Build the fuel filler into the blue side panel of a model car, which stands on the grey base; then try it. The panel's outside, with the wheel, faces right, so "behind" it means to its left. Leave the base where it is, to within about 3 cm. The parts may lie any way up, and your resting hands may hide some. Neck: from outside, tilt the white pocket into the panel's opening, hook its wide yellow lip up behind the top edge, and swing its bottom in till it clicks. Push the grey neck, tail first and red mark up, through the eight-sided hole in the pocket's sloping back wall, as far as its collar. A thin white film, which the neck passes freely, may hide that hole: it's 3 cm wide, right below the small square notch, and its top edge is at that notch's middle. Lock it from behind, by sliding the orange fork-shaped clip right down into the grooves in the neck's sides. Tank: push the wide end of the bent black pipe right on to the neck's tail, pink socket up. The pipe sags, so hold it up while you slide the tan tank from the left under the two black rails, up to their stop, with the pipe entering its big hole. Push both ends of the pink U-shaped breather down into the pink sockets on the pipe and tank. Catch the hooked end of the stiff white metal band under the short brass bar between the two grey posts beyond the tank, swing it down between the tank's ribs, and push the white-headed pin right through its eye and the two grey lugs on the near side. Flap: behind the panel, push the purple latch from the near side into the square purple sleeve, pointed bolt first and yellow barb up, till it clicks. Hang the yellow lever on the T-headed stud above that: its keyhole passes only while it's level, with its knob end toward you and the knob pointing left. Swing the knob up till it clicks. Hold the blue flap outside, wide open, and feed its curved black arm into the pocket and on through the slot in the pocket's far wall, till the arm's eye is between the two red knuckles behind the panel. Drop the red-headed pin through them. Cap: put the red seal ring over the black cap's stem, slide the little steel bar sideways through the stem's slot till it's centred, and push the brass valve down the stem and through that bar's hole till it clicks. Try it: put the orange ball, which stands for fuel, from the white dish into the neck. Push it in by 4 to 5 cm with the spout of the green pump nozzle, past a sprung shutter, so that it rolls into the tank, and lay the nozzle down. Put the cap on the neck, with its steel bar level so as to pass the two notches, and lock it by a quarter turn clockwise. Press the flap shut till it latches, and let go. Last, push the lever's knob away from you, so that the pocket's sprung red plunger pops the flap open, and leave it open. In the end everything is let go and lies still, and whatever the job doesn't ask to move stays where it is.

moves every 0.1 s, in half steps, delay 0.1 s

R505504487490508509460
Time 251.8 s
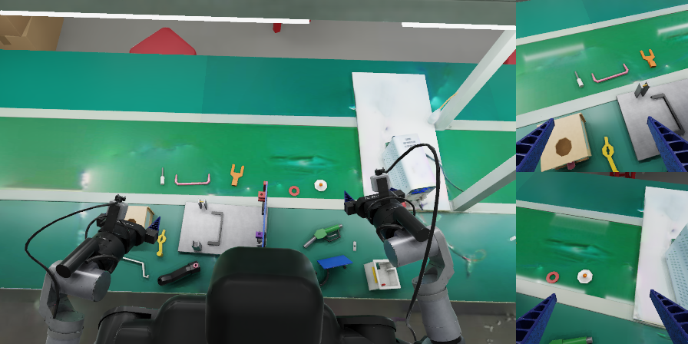C566 R580750350481560578597498525104e606720236 L421751331524559577595500470104e399723215

R509506478479518516460
R514502477478522517460
R512502475479520519465
R515508475478520517478
R520514474477524516492
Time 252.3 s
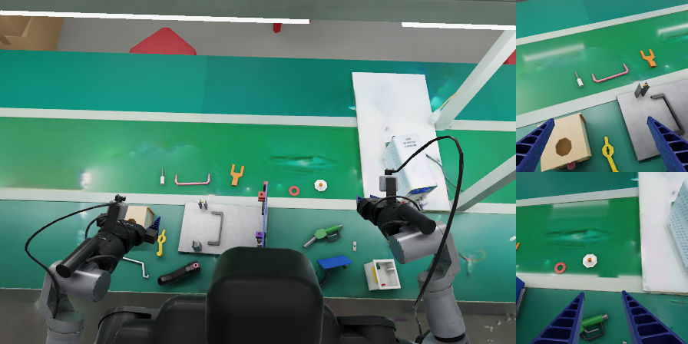C566 R583753343483573567598519505036e607719238 L421751331524559577595500470104e399723215

R520520471478524515500
R520524471480524513500
R521528470480526513500
R520530468478528515500
R521530467478528515500
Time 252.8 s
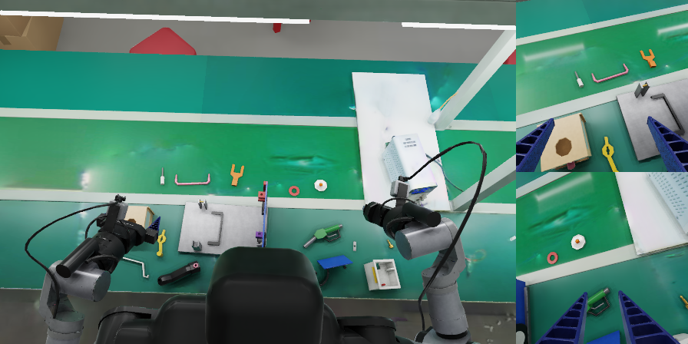C566 R587759335487583554592530476036e608719239 L421751331524559577595500470104e399723215

R521528467478528512500
R523526466480528510500
R523526468481528509500
R526524466481530509500
R526524463480530508500
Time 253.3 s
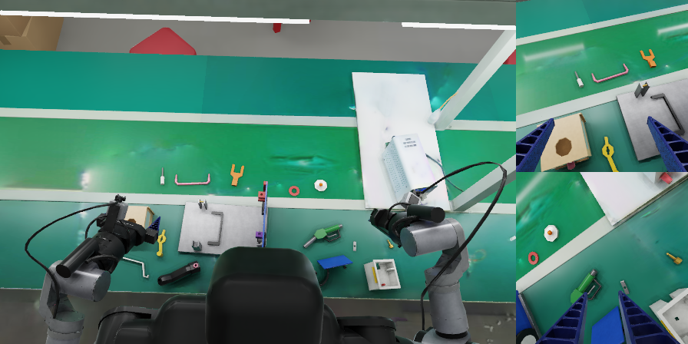C566 R593766326491591541579531447036e608718239 L421751331524559577595500470104e399723215

R526522463480530508500e514480495
R526520463480530508500e519474494
R529520460480530505500
R529520460480532505500
R528520463481532503500
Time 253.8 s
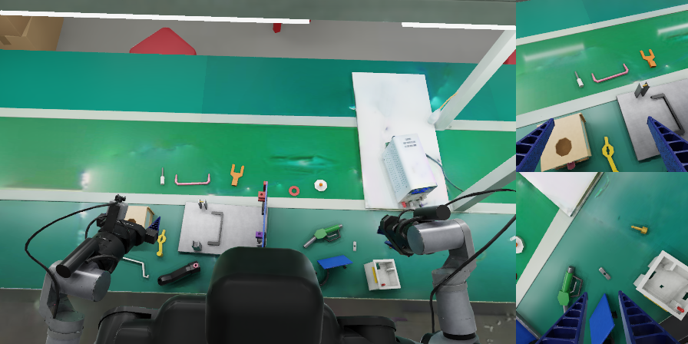C566 R600772316495597526558524422036e610715238 L421751331524559577595500470104e399723215

R528522463481532503500e519470494
R530526462481532503500e522466491
R532532457482532501500
R526532463483530499500
R523530468486526499500
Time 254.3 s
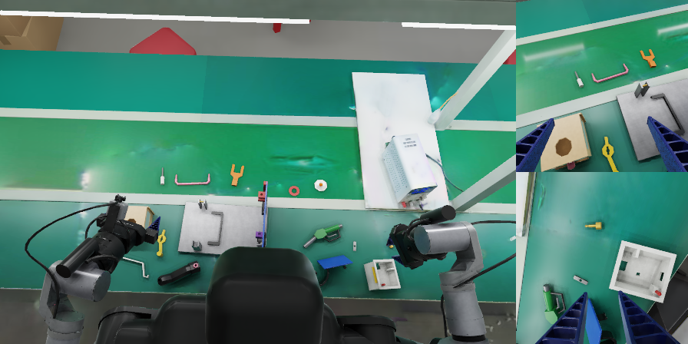C566 R607778307499599511532511406036e613711237 L421751331524559577595500470104e399723215

R517524477489520500500e511480498
R511514485494510500500e516472496
R511512485494508500500
R509514483494512500500
R509512486494510500500
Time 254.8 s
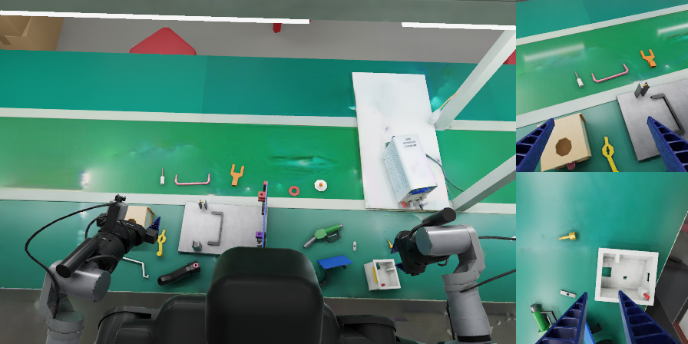C566 R610782303500600505519505402036e614709237 L421751331524559577595500470104e399723215

R508512488494508500500e507486502
R507510490494508500500e508484503
R509508489496508498500
R506508492497508500500
R506508492497506500500
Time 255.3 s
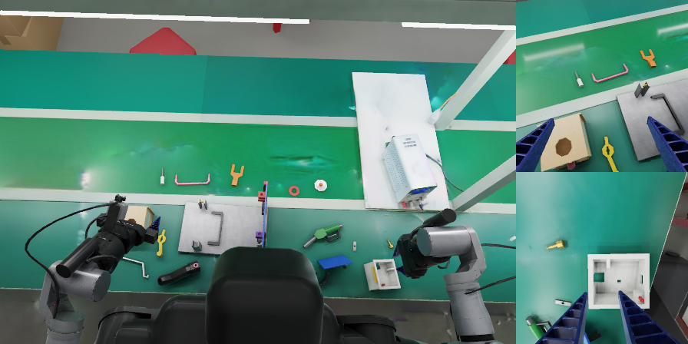C566 R612784301500600502512501401036e615707237 L421751331524559577595500470104e399723215

R503506494
R502504496
hold
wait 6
R500526497499500499481
R499550496499500499481
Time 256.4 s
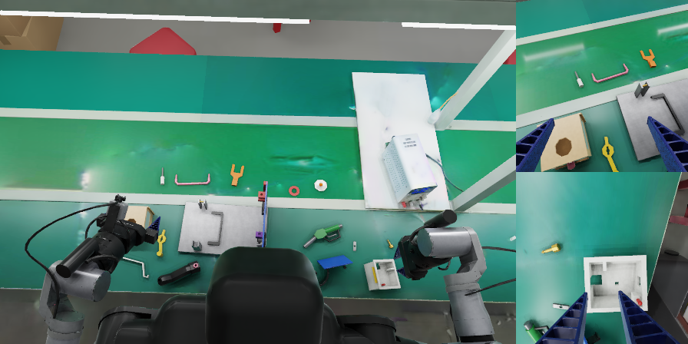C566 R613787300501600501511500401027e614708236 L421751331524559577595500470104e399723215

R494534497499500501490
R499526499
R500532500
R497536497
R499528501
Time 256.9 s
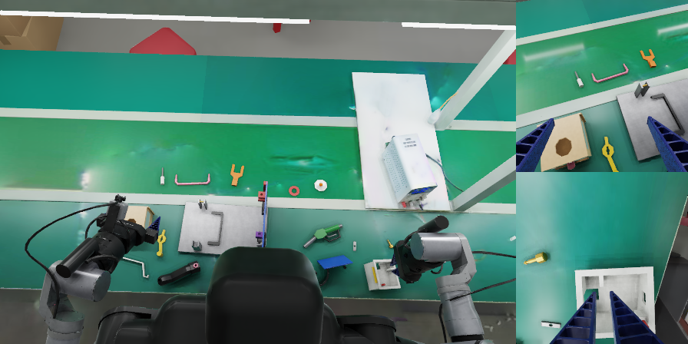C566 R612797299500600500511500401017e612712237 L421751331524559577595500470104e399723215

R499520501
R500516500
R501512501
R500510503
R498510504
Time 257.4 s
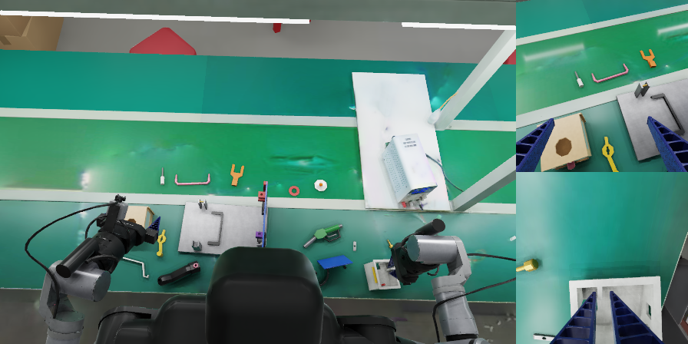C566 R612801298500600500510500401017e611714237 L421751331524559577595500470104e399723215

R500510503
R500510503
R500510503
R499504501500500500483
R500500503500500500483
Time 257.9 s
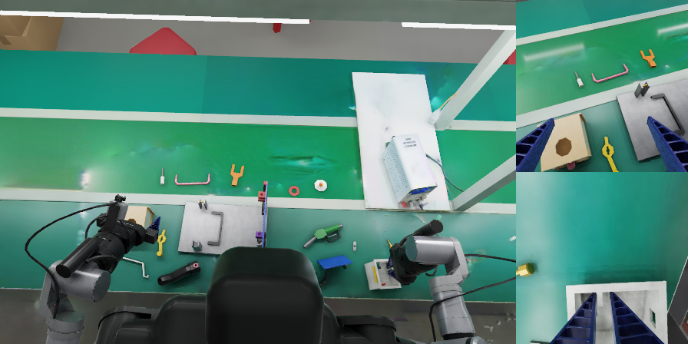C566 R612804298500600500510500401005e610715238 L421751331524559577595500470104e399723215

R500498503500500500495
hold
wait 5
R499472501
R496444501
R478428515501504507496
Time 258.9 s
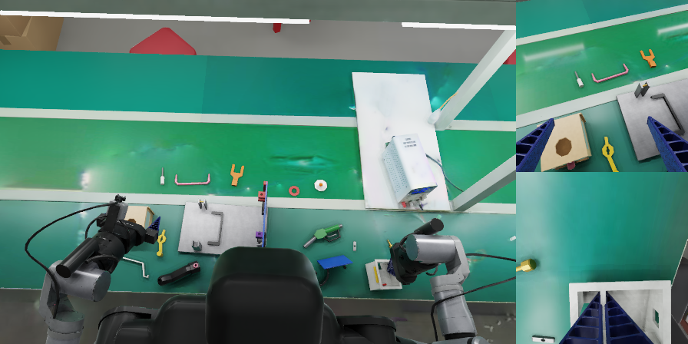C566 R611796299499600499509499400005e611713239 L421751331524559577595500470104e399723215

R458424522499506514496
R450422532501508516496
R446422536499510517496
R436434537499510520496
R432444541499510520496e511474539
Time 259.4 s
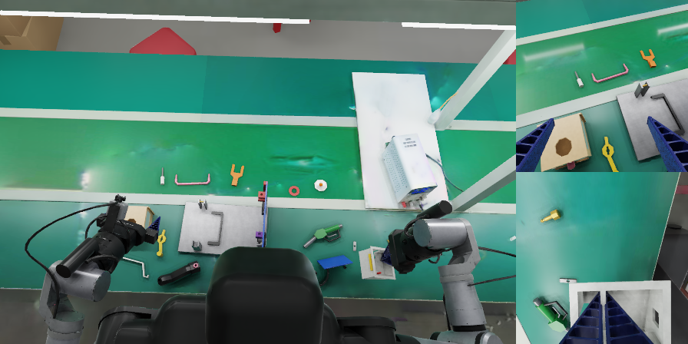C566 R598779305484599497501498400005e613710243 L421751331524559577595500470104e399723215

R432462535496508520496e511474539
R441478530496506517496
R445486526496506517496
R444486527496506517496
R438486530494506517496e497492535
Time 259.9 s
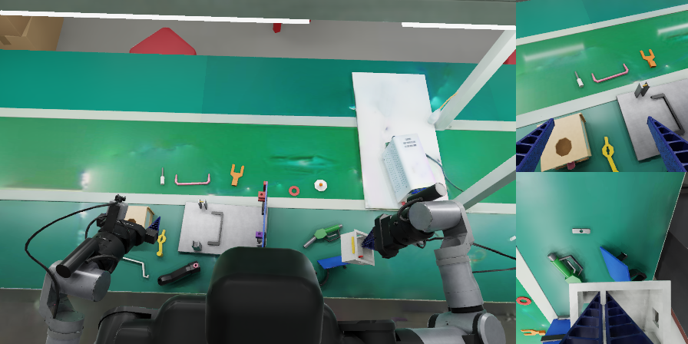C566 R581772313468595496495494400005e613709253 L421751331524559577595500470104e399723215

R438488527494506517496e499488534
R445486526495506515496
R438484527494504517496
R439482526495504515496
R439480526495504515496e490496534
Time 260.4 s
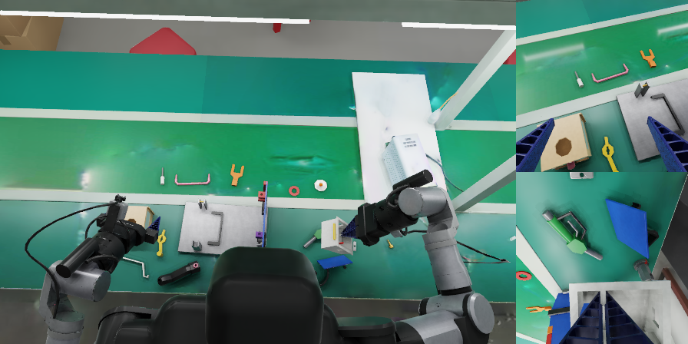C566 R565768320454588493492488401005e610709262 L421751331524559577595500470104e399723215

R438478524494502517496e488492538
R445480523494502514496
R440492523492504515496
R435504524491502517496
R448506518492502512496
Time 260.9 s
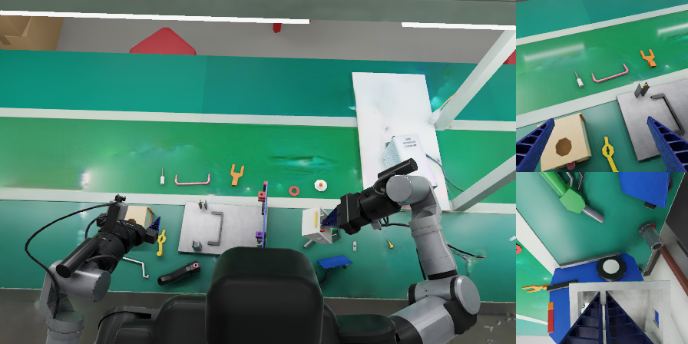C566 R549765326441580488492479402005e605711270 L421751331524559577595500470104e399723215

R454520515494500511496e476508527
R453534516492500512496e470512530
R456536514493502510496
R473520512495502507496
R477514507
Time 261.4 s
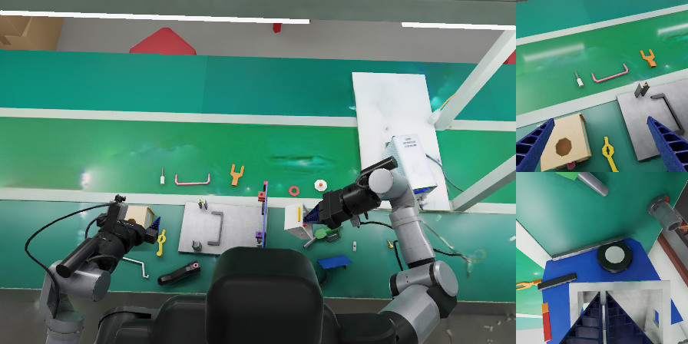C566 R538771330434574484493474404005e597715277 L421751331524559577595500470104e399723215

R473512506497500503496
R471512504
R480510505
R484508504500500503496
R487506504
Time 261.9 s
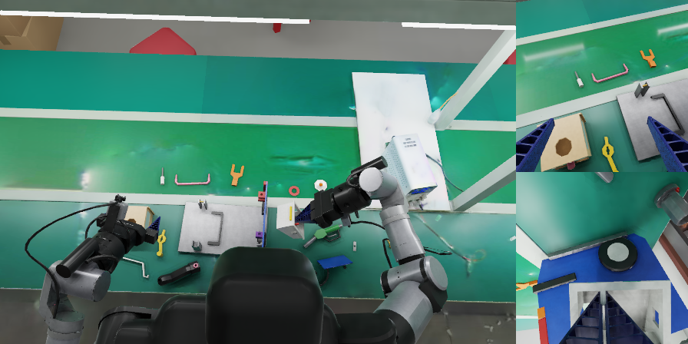C566 R532774331433572483494472404005e594717279 L421751331524559577595500470104e399723215

R487504504
R487504504
R487506504499500501496
R489506502
R493504501
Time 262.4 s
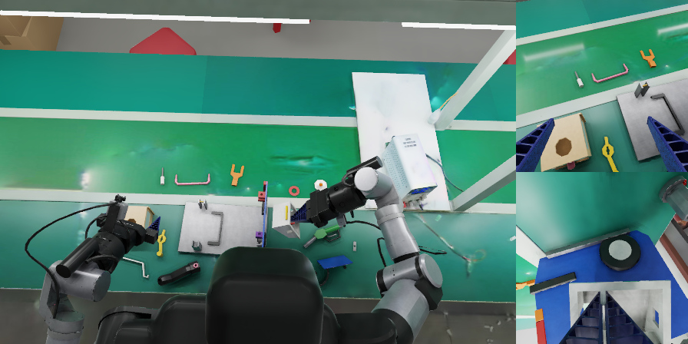C566 R529775331432571482494471404005e592718280 L421751331524559577595500470104e399723215

hold
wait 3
R496500498
R493500493
R493500493
R493502495
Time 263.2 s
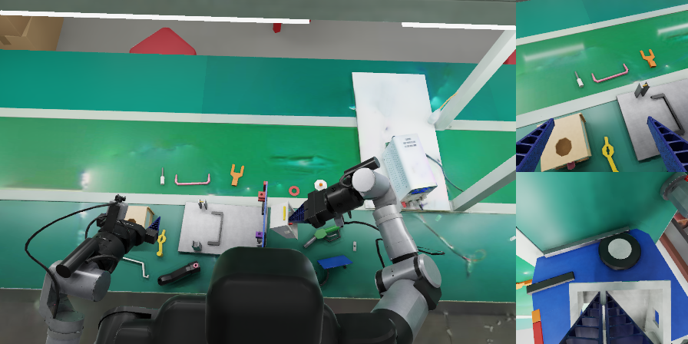C566 R528775331432571483494471404005e591718280 L421751331524559577595500470104e399723215

R490500498
R487500498
R487502498
R492502500
R492500500503500500496
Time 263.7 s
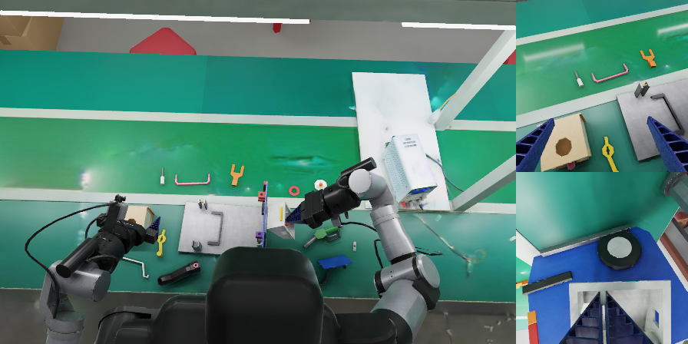C566 R525776330432571482494471404005e591719280 L421751331524559577595500470104e399723215

R490500501
R489500502507500499496
R490500504513500499496
R494500505520500498496
R497498508526500498496
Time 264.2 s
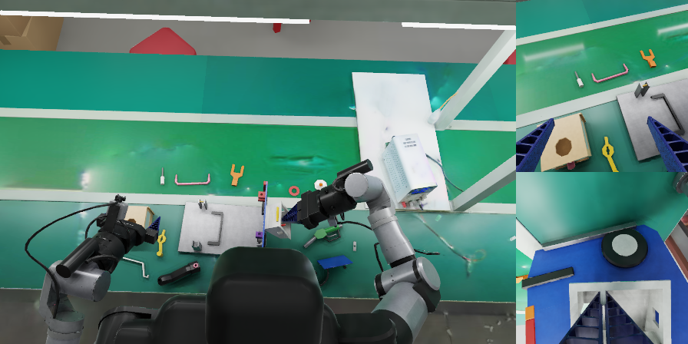C566 R523776332433574490494481402005e592720277 L421751331524559577595500470104e399723215

R495496510527500500496
R497496508524500500496
R493496507518500499496
R491498505514500501496
R490500504508500500496
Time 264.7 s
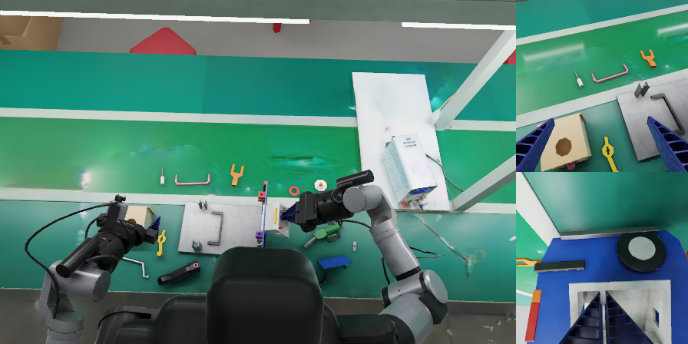C566 R521776334434575504494500400005e595722271 L421751331524559577595500470104e399723215

R490502501
R487500501
R487502501
R487502501
R487502501
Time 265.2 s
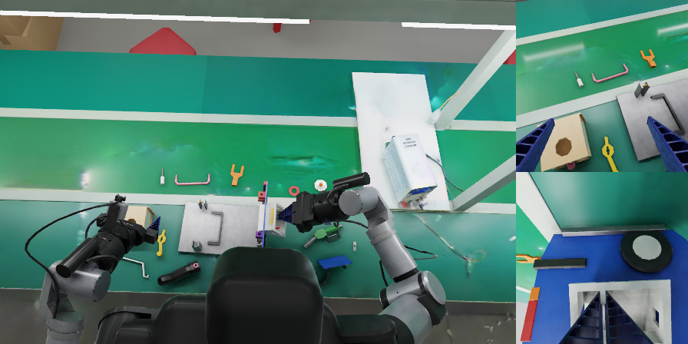C566 R518777334434575505494501400005e594723271 L421751331524559577595500470104e399723215

R487502501
R487502501
R489502500
R489502500
R487500501
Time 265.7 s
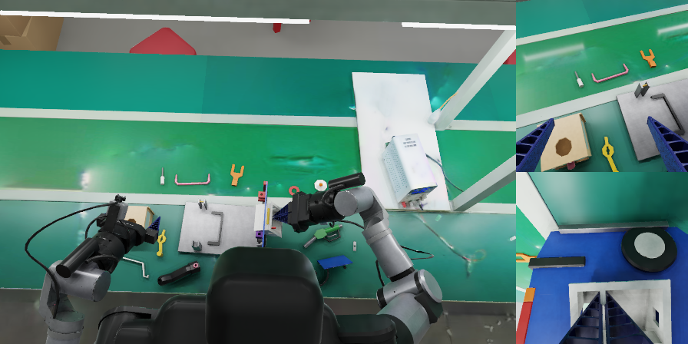C566 R516777334434575505494501400005e592724272 L421751331524559577595500470104e399723215

R487498501
R487498501
R487500501
R490498501
R494498500
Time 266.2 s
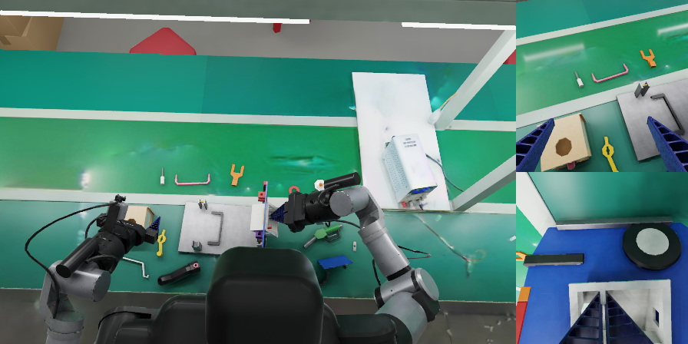C566 R513777334434575505494501400005e591724272 L421751331524559577595500470104e399723215

hold
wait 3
R494496500500500506496
R492492500498500510496
R487492501499500517496
R487498501500500521496
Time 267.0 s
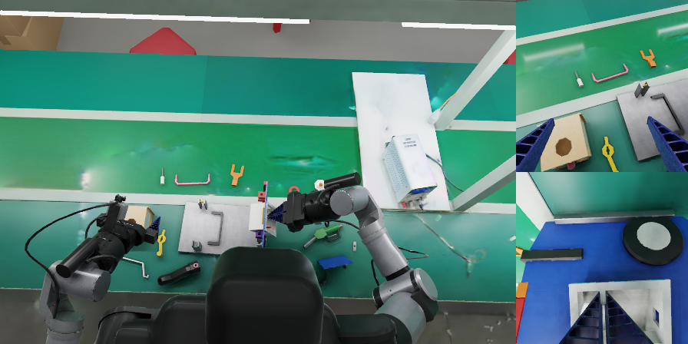C566 R511776335429570505494501400005e590726272 L421751331524559577595500470104e399723215

R490500501499502517496
R490498501499502517496
R487498501500500521496
R490500501499502517496
R490500501499502517496
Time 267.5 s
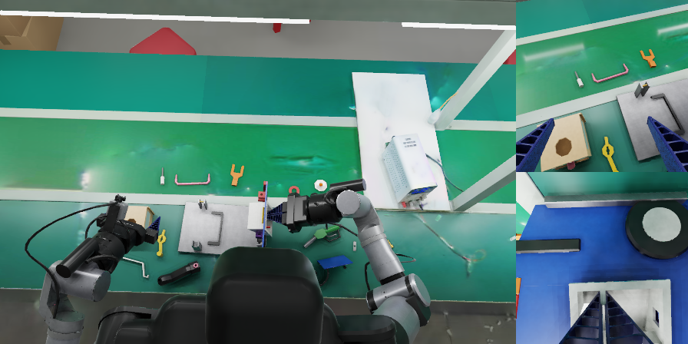C566 R508776335419558505494501400005e587729270 L421751331524559577595500470104e399723215

R489498502500500521496
R490498501499502517496
R490498501499502517496
R490496501500500521496
R490498501499500517496
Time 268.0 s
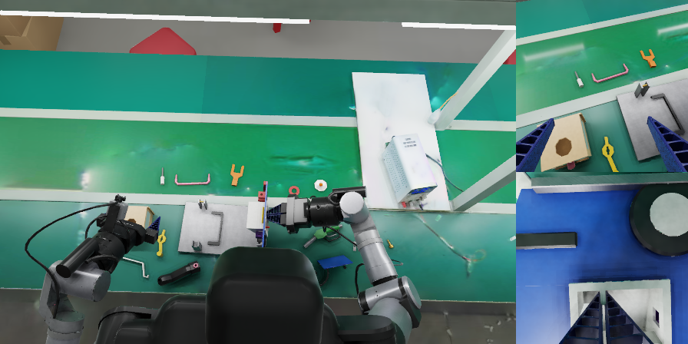C566 R505775335409542506494501400005e582732269 L421751331524559577595500470104e399723215

R493498501500500511496
R493498501501502513496
R491498502500502508496
R493500501
R494498500
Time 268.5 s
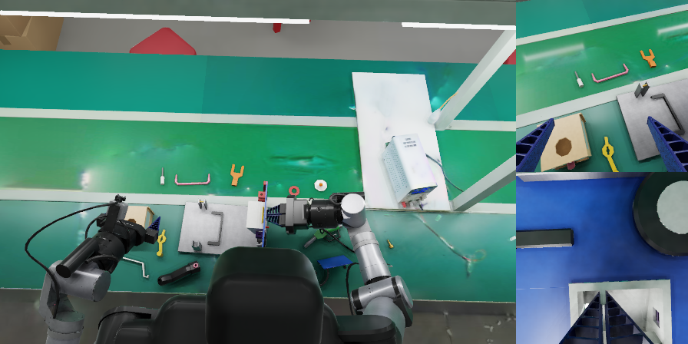C566 R504775335407536506493500400005e580733270 L421751331524559577595500470104e399723215

R500500500
hold
hold
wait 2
R500500500500500500514
R500500500500500500509
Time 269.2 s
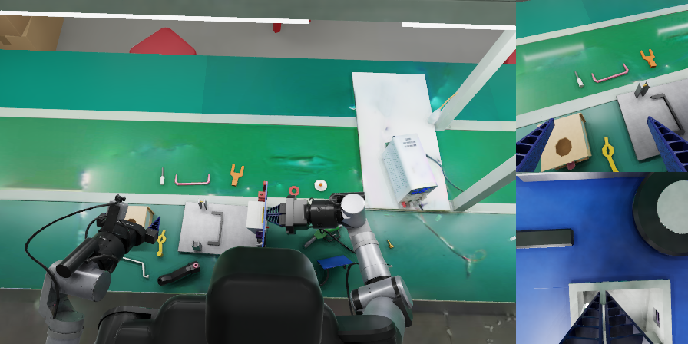C566 R504775335407536507493500400008e580733270 L421751331524559577595500470104e399723215

R500500500500500500505
hold
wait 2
R524492500
R547482498
R550486487503494492540
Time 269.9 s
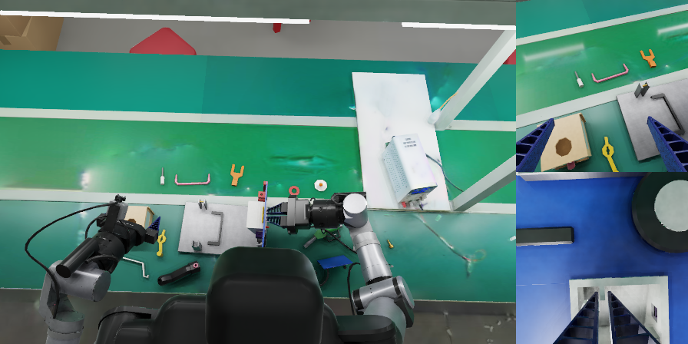C566 R508773335407536507493501400013e582732270 L421751331524559577595500470104e399723215

R536492475506486486540
R526500463509478481532
R519506456510474475513
R516504455510472475505
R516504455511472476500
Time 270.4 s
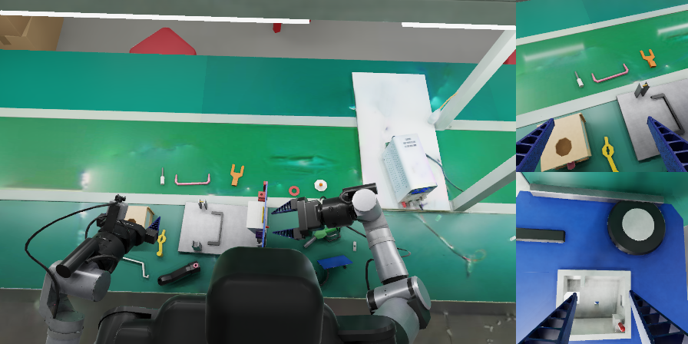C566 R515773326415552494512508401059e589728269 L421751331524559577595500470104e399723215

R516506455512472475500
R515506454512472475500
R516504455512472475500
R518506454511472474500
R516504455510472475500
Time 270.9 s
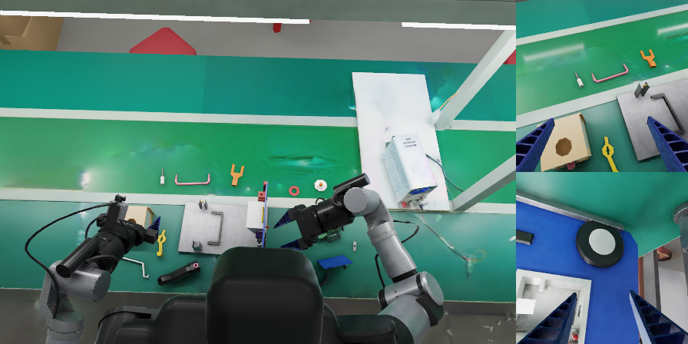C566 R520775316432571482538513408059e594723271 L421751331524559577595500470104e399723215

R516504455510472475500
R519506456511472474500
R519506456512472475500
R519504456512472475500
R519504456511472474500
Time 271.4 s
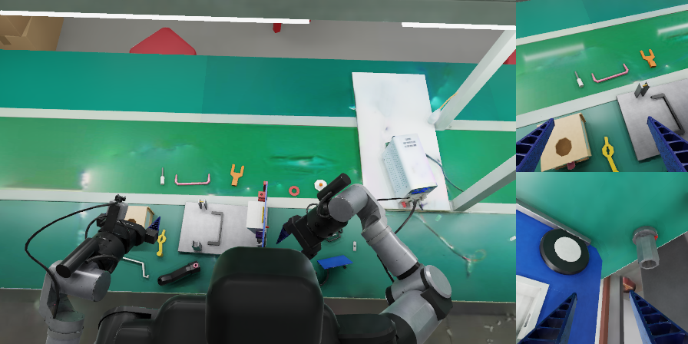C566 R524776305456587477561510422059e597719273 L421751331524559577595500470104e399723215

R511502474506484486500
R511502476505486487500
R517506474506484483500e509478516
R513504472506482483500e509474519
R509502483505490490500
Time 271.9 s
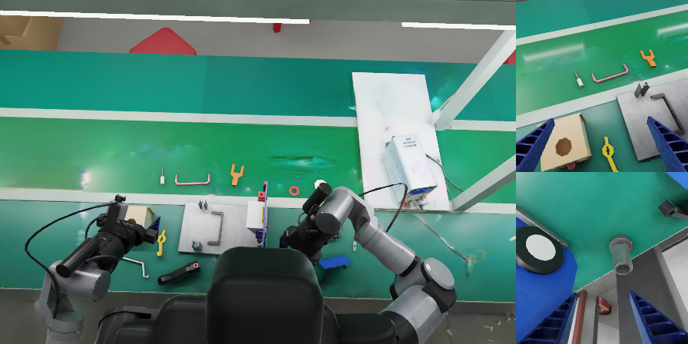C566 R527777298472593477574506433059e598715276 L421751331524559577595500470104e399723215

R508502485503492492500
R511504485502492490500
R508502485503490492500
R508502488503490492500e505478514
R509502486503492492500e505474517
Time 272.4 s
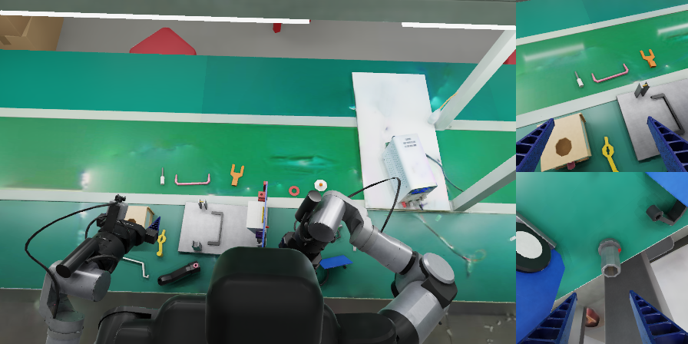C566 R528778295480595478578503438059e598713278 L421751331524559577595500470104e399723215

R510502488503492492500
R508502488502492493500
R505500493
R504500496
R504500499
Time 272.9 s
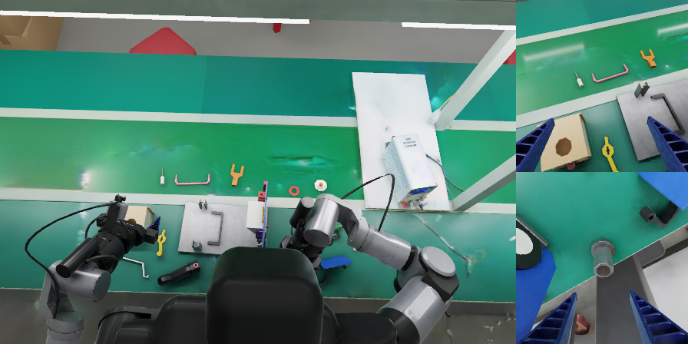C566 R528778294484597479581501442059e598711281 L421751331524559577595500470104e399723215

R504500499
R504502499
R504502499
R504500499e504492502
hold
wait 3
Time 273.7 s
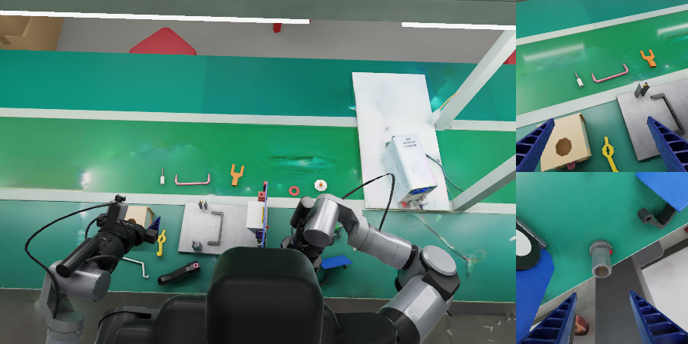C566 R529778294485597479581500442059e598711281 L421751331524559577595500470104e399723215

R495524494500500500486
R491546490500500500486
R495532488500500500493
R498528491
R495532494
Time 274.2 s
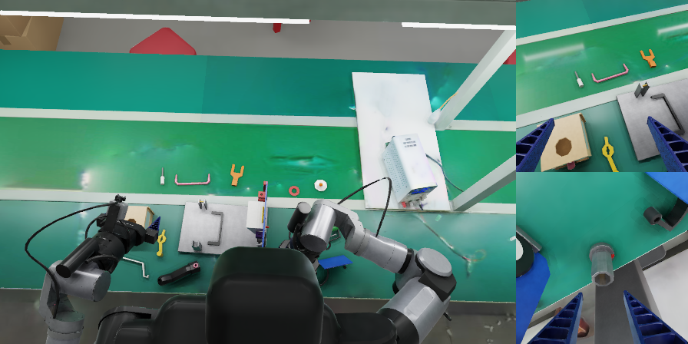C566 R528785292485597480581501442047e597713279 L421751331524559577595500470104e399723215

R495532488
R496526493
R497524494
R499520496
R500512497
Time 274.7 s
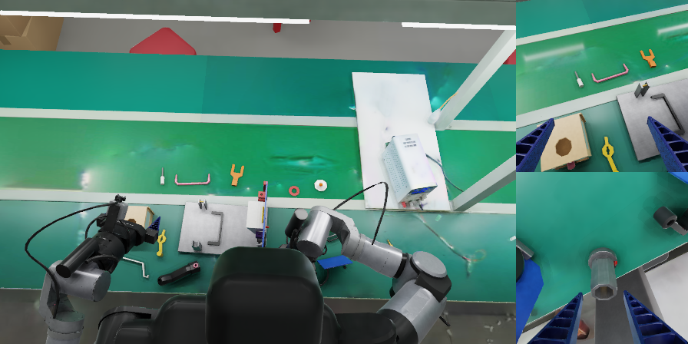C566 R527791290485597480581501442047e596716278 L421751331524559577595500470104e399723215

R499510499
R499512499
R499514496
R499514496
R500510497
